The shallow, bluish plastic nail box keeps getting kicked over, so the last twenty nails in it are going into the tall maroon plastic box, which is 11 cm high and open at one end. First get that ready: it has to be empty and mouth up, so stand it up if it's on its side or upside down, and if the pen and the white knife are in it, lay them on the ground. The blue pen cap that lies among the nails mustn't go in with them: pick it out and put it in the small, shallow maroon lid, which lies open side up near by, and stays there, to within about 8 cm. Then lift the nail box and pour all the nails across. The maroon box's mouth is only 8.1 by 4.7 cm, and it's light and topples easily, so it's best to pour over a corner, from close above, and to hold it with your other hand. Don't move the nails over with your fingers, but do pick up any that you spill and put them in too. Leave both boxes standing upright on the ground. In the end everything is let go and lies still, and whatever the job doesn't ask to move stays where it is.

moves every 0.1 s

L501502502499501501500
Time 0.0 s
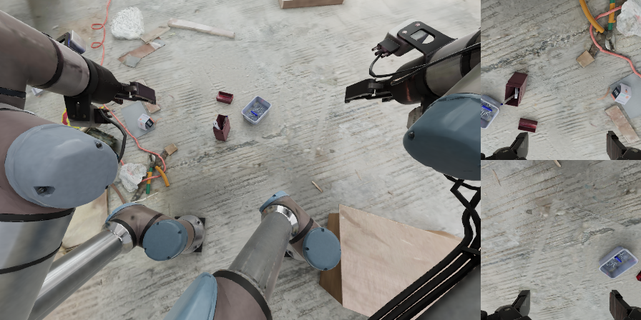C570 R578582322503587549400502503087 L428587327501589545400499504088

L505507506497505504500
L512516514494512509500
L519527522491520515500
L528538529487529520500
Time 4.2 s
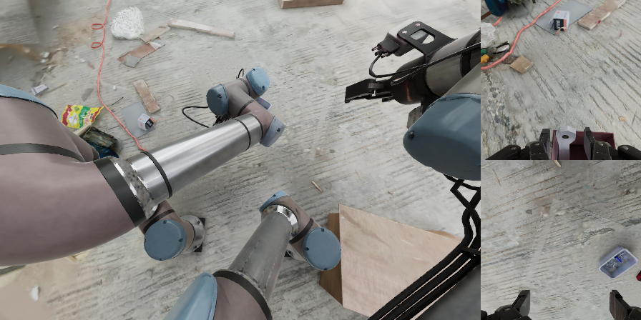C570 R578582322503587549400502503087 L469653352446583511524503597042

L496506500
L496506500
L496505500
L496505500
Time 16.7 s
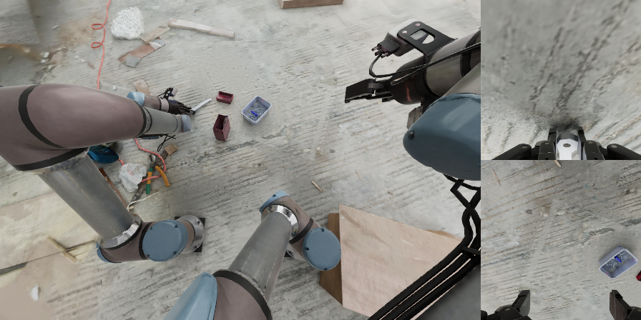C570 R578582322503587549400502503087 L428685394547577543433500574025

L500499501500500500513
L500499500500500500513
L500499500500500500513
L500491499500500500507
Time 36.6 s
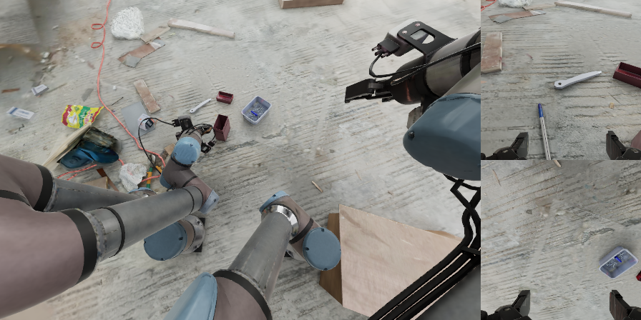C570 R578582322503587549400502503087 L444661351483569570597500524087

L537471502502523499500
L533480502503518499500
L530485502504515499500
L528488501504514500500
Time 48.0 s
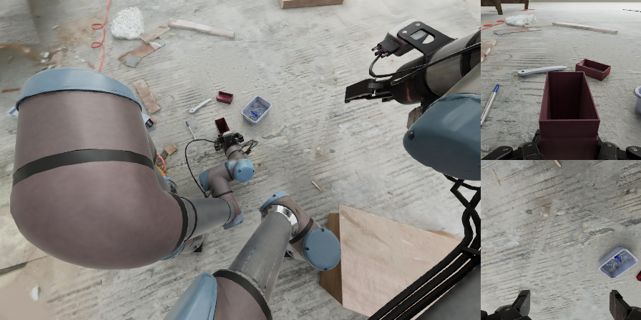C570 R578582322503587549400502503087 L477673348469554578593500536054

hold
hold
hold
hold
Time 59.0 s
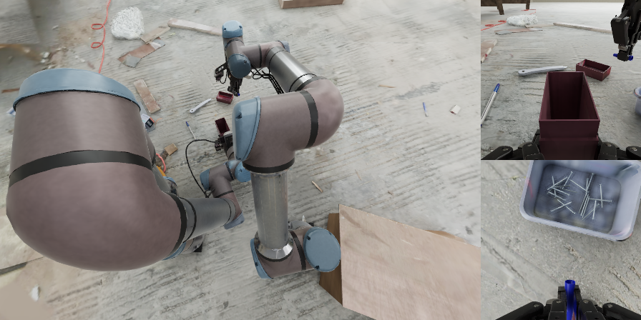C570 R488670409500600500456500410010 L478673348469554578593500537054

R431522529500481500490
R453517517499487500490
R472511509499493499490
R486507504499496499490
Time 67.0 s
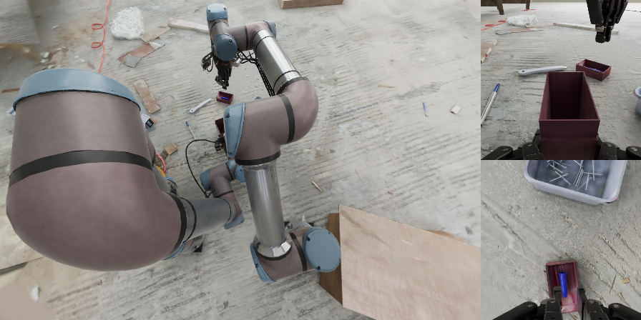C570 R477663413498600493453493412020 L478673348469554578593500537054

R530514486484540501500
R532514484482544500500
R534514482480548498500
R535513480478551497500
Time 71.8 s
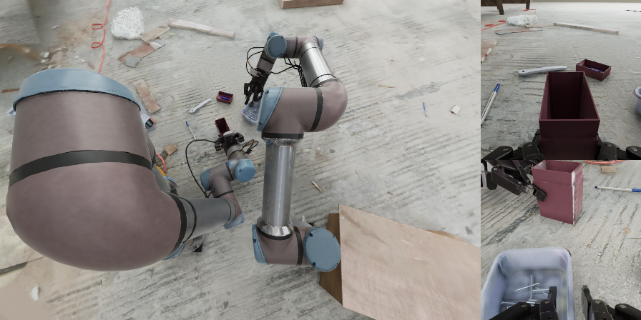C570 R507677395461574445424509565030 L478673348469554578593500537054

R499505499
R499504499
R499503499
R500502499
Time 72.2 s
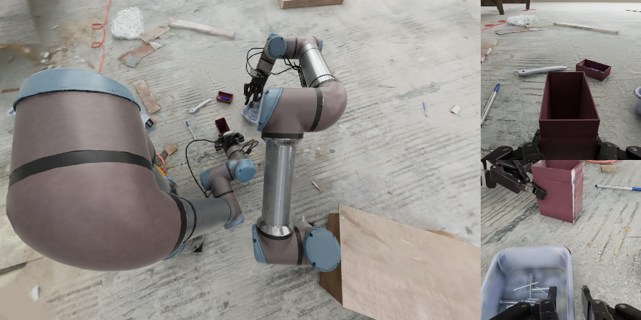C570 R507678395461574445424509565030 L478673348469554578593500537054

R500502499
hold
hold
R500500500500500500470
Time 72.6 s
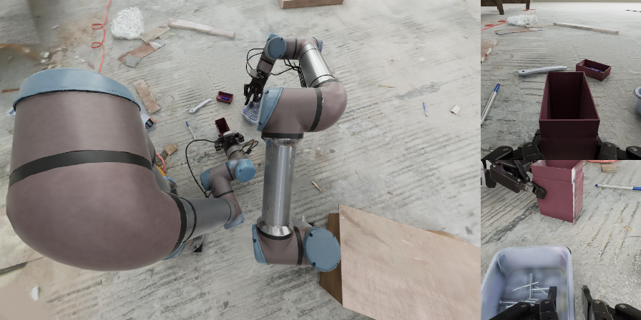C570 R507678394461574445424509565030 L478673348469554578593500537054

R500499500500500500470
R500499500500500500470
hold
R500499500500500500479
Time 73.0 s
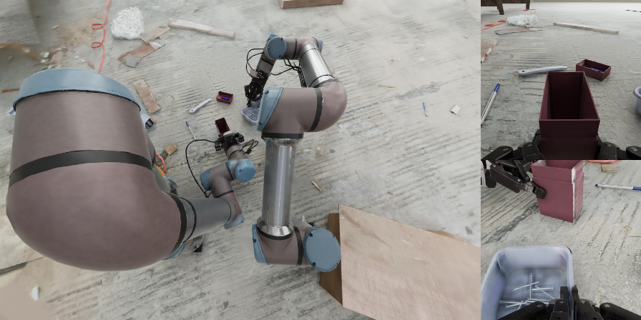C570 R507678394461574445424509565005 L478673348469554578593500537054

R500498500500500500494
R500487500500500500495
R500476500500500500495
R500456501501500500495
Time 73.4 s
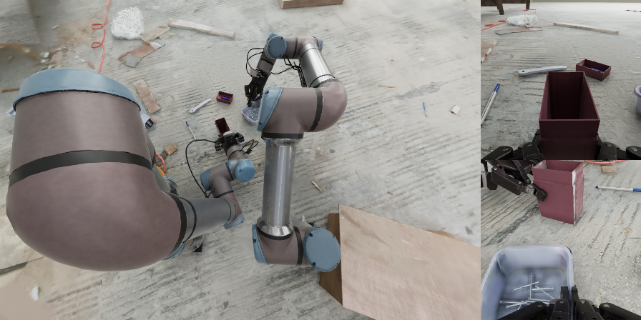C570 R507677394461573444424510565005 L478673348469554578593500537054

R500438501
R500423501
R500413501
R500408501
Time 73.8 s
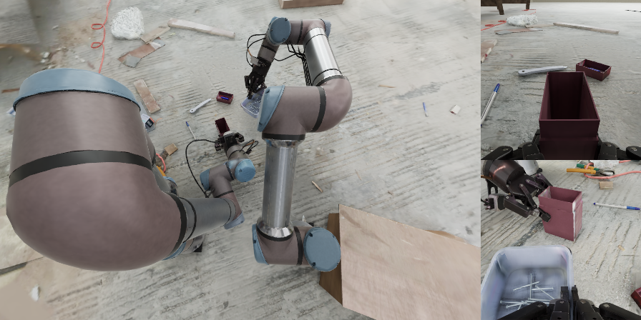C570 R507660394461574444424509565005 L478673348469554578593500537054

R500428500
R500427500
R500448500
R500463500
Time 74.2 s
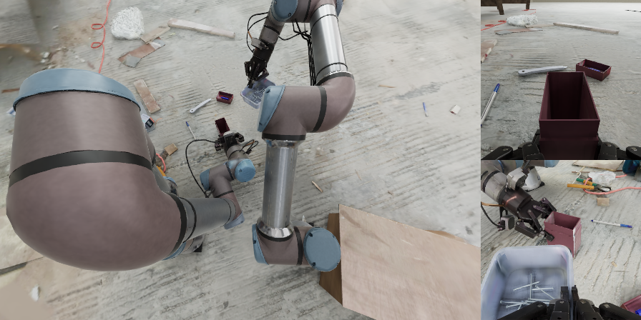C570 R507643395461574445424509565005 L478673348469554578593500537054

R500479500
R500491500
R500496500
hold
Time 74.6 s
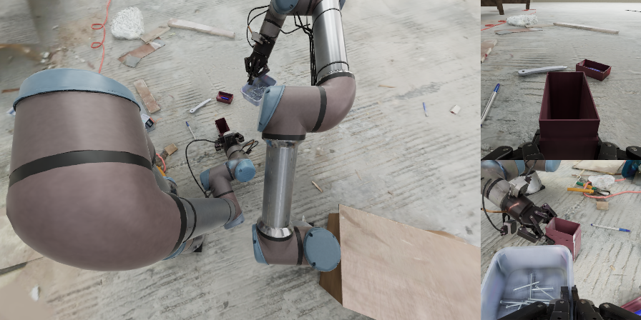C570 R507639394461574445424509565005 L478673348469554578593500537054

hold
R498500500
R494499498502497502495
R488498495504493504495
R481496490507487507495
R473492485510482510495
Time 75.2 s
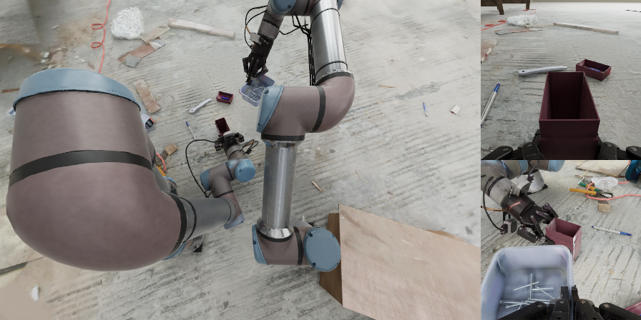C570 R505639393462574445421505561005 L478673348469554578593500537054

R466490480513477512495
R459489475515472515495
R453487470517467517495
R449487464518463519495
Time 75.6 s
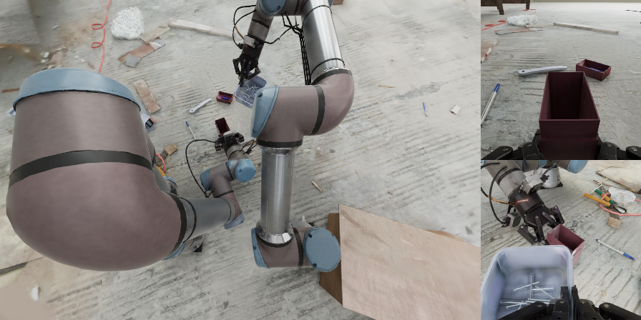C570 R495637388465577446410489542005 L478673348469554578593500537054

R446486459519460521495
R444486454520457522495
R444487450520455523495
R444487446521454523495
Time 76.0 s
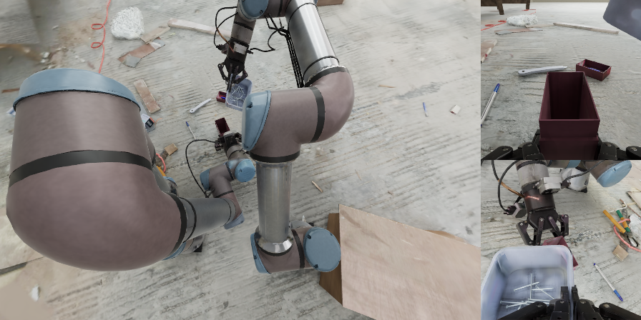C570 R482634378470580447406468505005 L478673348469554578593500537054

R446488442520453524495
R448489440520453523495
R451490438519453523495
R455492438518454522495
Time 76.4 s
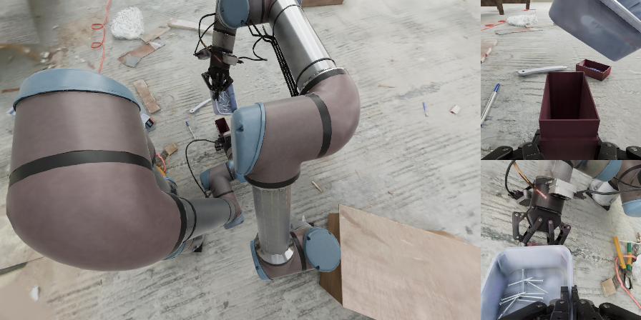C570 R469631364474583450420453463005 L478673348469554578593500537054

R459493439516456521495
R463495441515459520495
R468496445513462518495
R473497451512466516495
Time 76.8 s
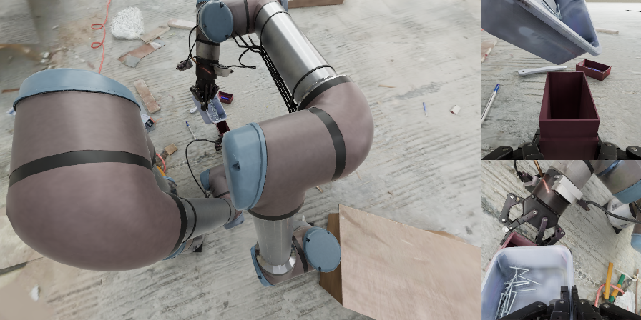C570 R459630350477585452447448433005 L478673348469554578593500537054

R478497457510471513495
R484498465508477511495
R489498474506483508495
R493499483504489505495
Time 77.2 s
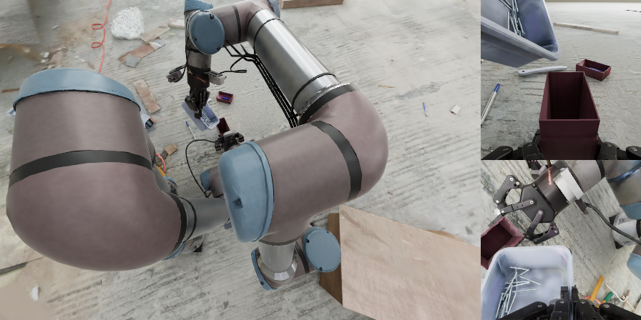C570 R455629342479586454467449420005 L478673348469554578593500537054

R496499490502494503495
R498500495501497501495
R500500497
hold
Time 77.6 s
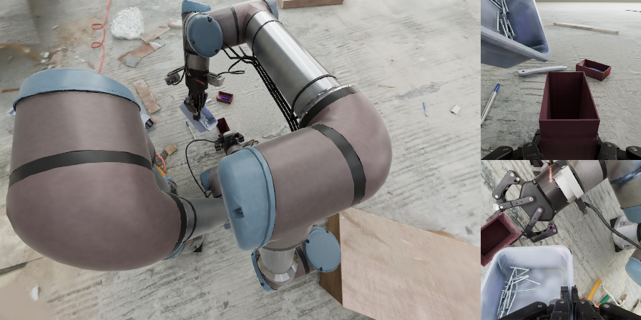C570 R454629340479586454471450419005 L478673348469554578593500537054

hold
hold
R504498500500500505495
R507498502499501510495
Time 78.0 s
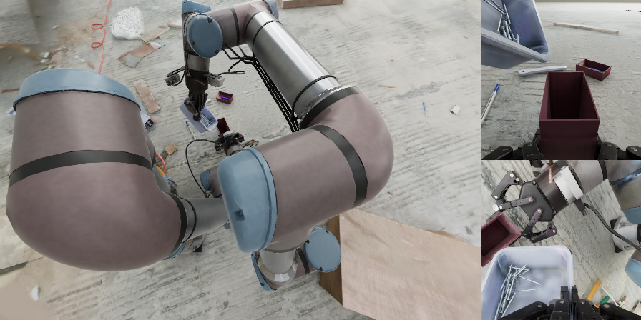C570 R454629339479586454472450418005 L478673348469554578593500537054

R512497503497501516495
R517497505496502521495
R516498505497502519495
R517498505497502520495
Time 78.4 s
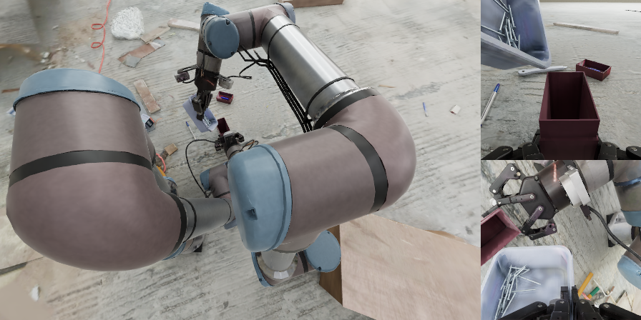C570 R458629340466581452479444420005 L478673348469554578593500537054

R518499505497502521495
R517500505497502519495
R518501505496502520495
R520502505496502521495
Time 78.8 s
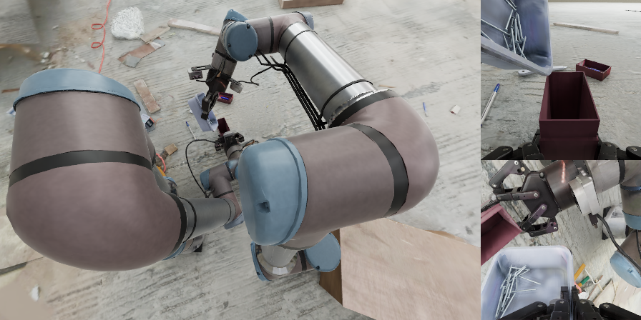C570 R462629341453573451488439422005 L478673348469554578593500537054

R519502505496501520495
R520502506496501521495
R521501506496501521495
R518501505496501519495
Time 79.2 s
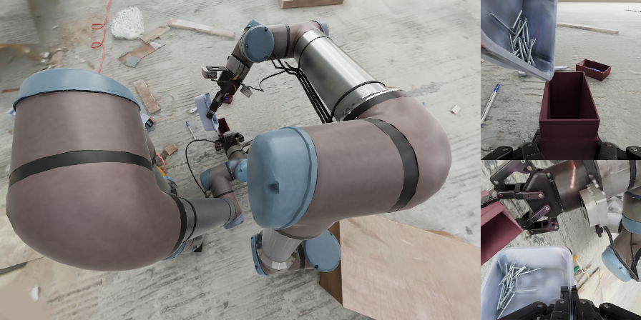C570 R466629342441562449498436424005 L478673348469554578593500537054

R518502505496501519495
R518502505496501519495
R518503506496501519495
R518503506496501518495
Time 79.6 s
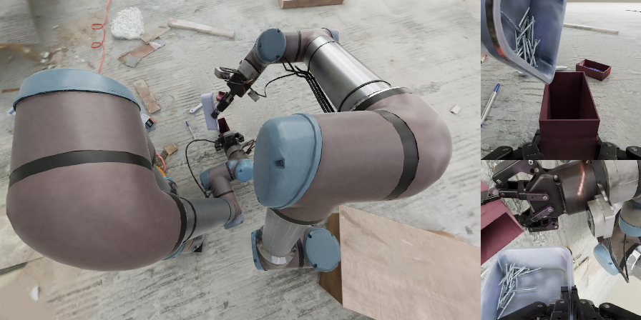C570 R471629343431550447509434425005 L478673348469554578593500537054

R518503506496501517495
R517503505496501517495
R516503505496500516495
R515503505496500515495
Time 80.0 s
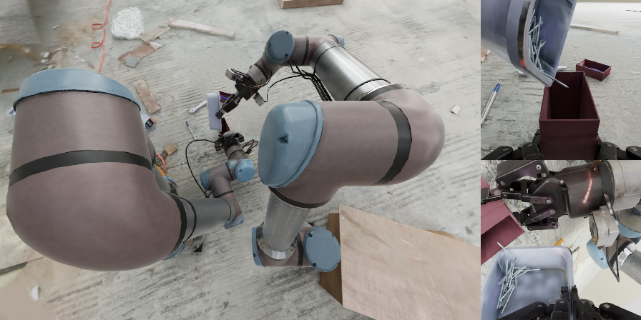C570 R475629344425538446518434427005 L478673348469554578593500537054

R512502505497500512495
R511502505497501511495
R510502504497501510495
R510503504497501510495
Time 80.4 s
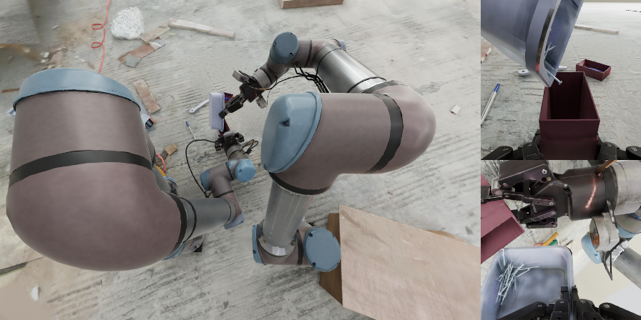C570 R477630344422530445525434429005 L478673348469554578593500537054

R507502504498501507495
R507502504498500507495
R507502504498500507495
R507503504498500507495
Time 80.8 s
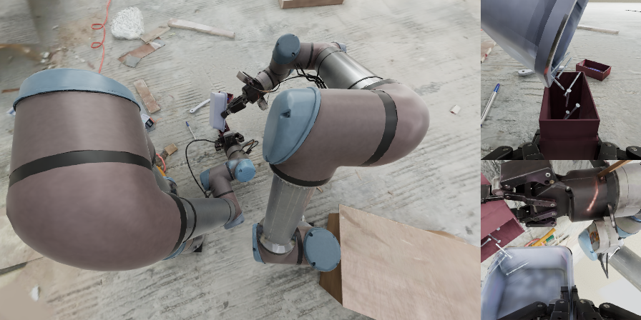C570 R479630345420524445529435430005 L478673348469554578593500537054

R507503504498500507495
R506503503498501506495
R505502503499501505495
R505502503499501505495
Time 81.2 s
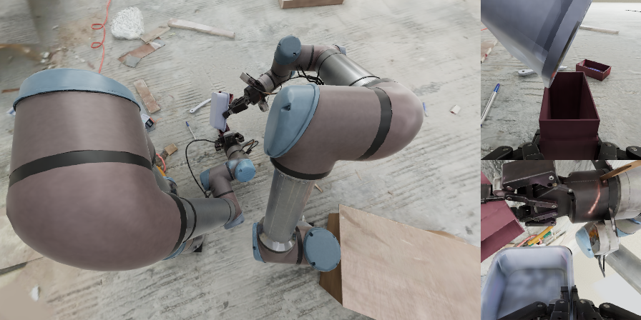C570 R480631345419519445532435431005 L478673348469554578593500537054

R505502503499501504495
R505502503499500504495
R505502503499500504495
R504503503499500504495
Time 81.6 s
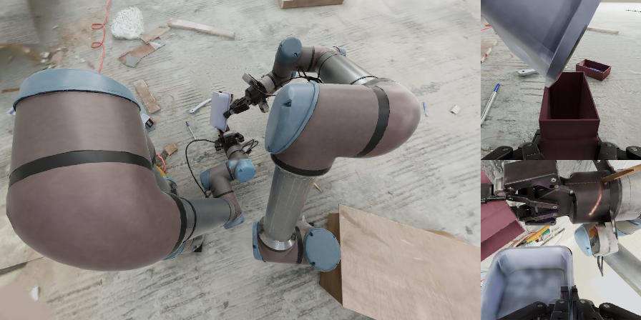C570 R481631345418516445534436431005 L478673348469554578593500537054

R504503503498500504495
R504502503499500503495
R504502503499500503495
R504502503499500503495
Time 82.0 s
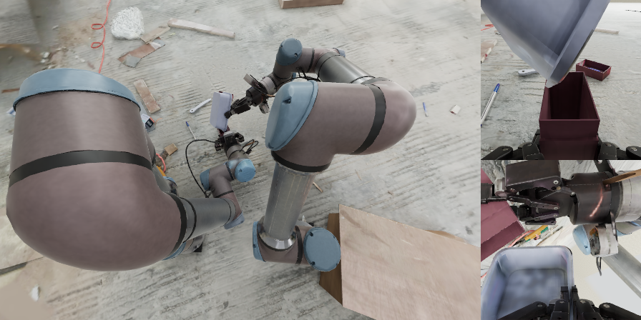C570 R482631345418513444536437432005 L478673348469554578593500537054

R504502502499501503495
R504502502499501504495
R504503502498501504495
R504502503499500503495
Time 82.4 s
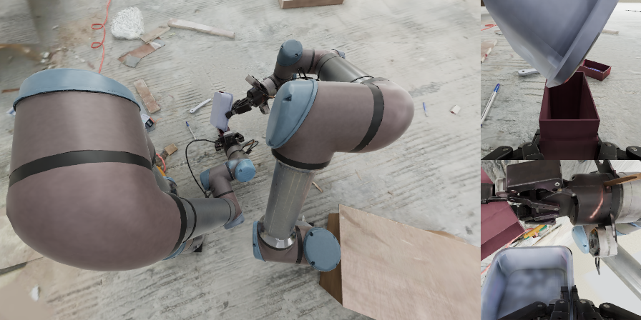C570 R483632345417510445538437432005 L478673348469554578593500537054

R503502503
R502502503
R502501502
R501501502
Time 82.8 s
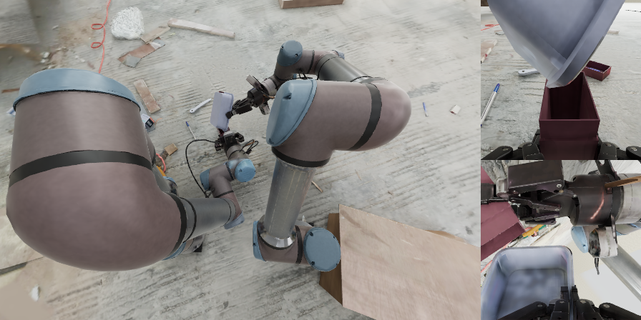C570 R483632346417509444539438432005 L478673348469554578593500537054

R501501502
hold
hold
R501501500499501502495
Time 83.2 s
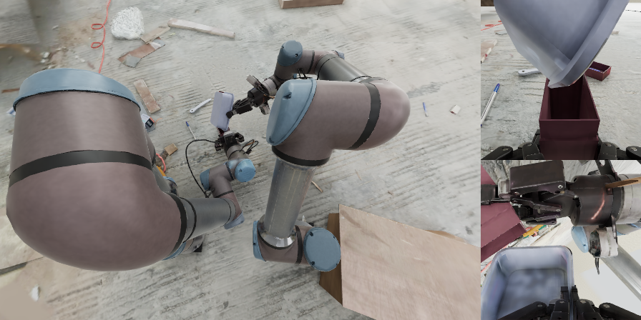C570 R483632346417509444539438432005 L478673348469554578593500537054

R502501500499501503495
R503501500499500504495
R503501500499500504495
R503501500499500503495
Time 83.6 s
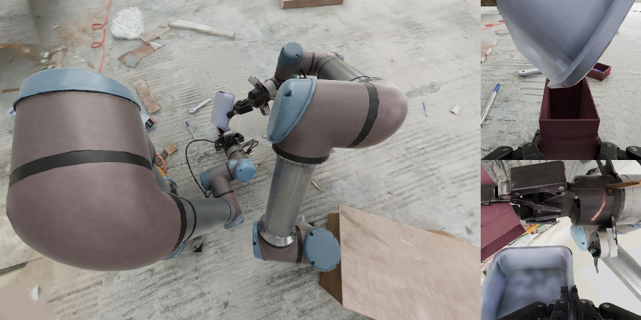C570 R484632346417506445540438433005 L478673348469554578593500537054

R503501500499500503495
R503502500499500503495
R503502500499500504495
R503502500499500504495
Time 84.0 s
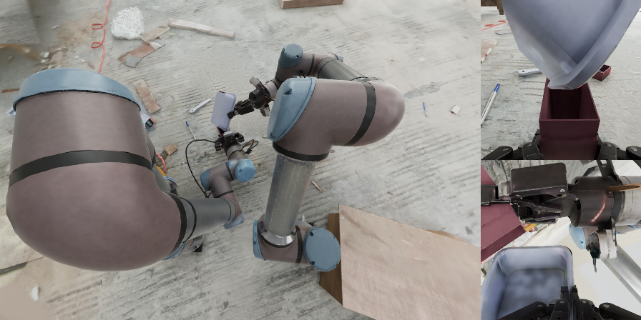C570 R485633346417503445542439433005 L478673348469554578593500537054

R503502500499500504495
R503502500500500504495
R503501501500500504495
R503501501500500504495
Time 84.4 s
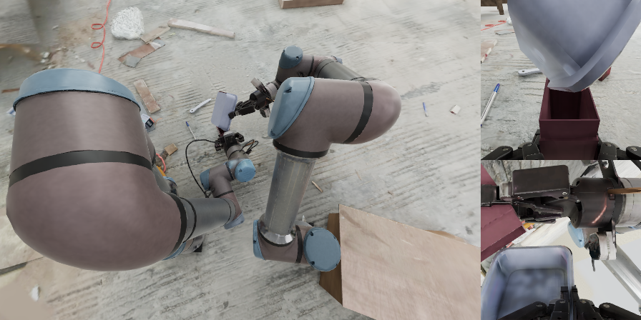C570 R486633347417500445544440433005 L478673348469554578593500537054

R503501501499500504495
R502501500
hold
hold
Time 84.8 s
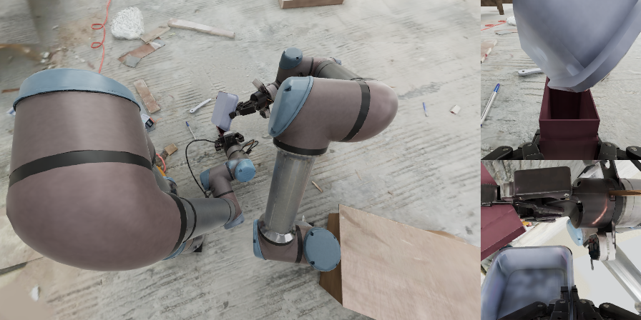C570 R486634347417497445546441434005 L478673348469554578593500537054

hold
hold
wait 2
R500497500502500495495
R500493500503499490495
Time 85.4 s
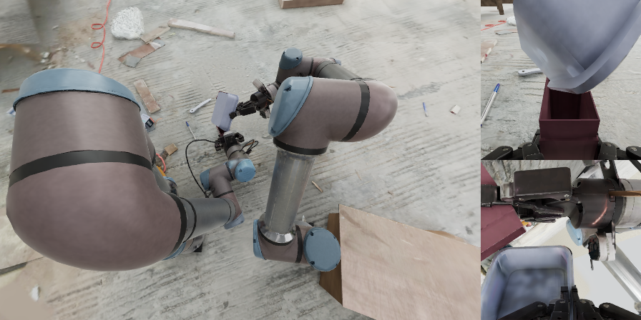C570 R486634347417498445545440434005 L478673348469554578593500537054

R500489500504499483495
R500485499506499477495
R500484499506500473495
R500483499507500470495
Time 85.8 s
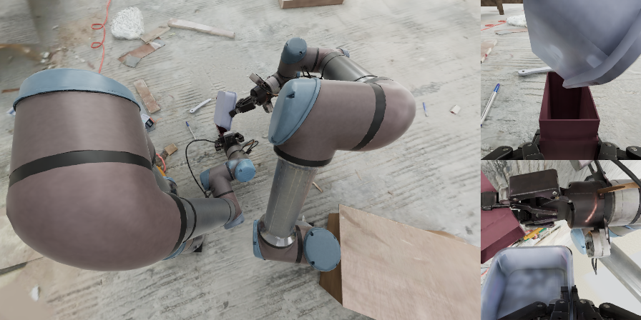C570 R487631347418514444536436432005 L478673348469554578593500537054

R500485500508500469495
R500486500508500468495
R500489500508500468495
R500491500508500467495
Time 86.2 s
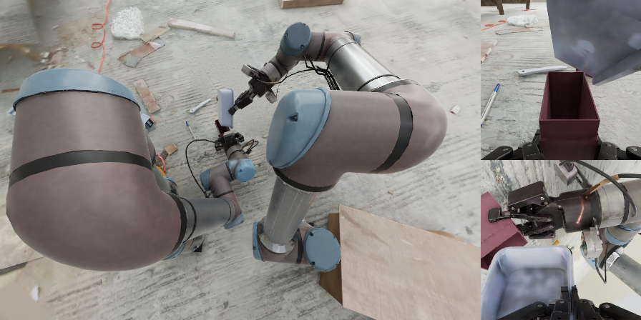C570 R487628347426538445519433428005 L478673348469554578593500537054

R500494500508500468495
R501495500508500469495
R501497500506500477495
R500497501505501485495
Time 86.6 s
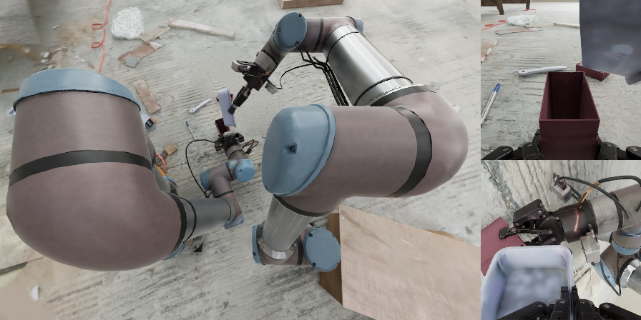C570 R487627346438558448503435424005 L478673348469554578593500537054

R500498501503501491495
R499498501502500496495
hold
hold
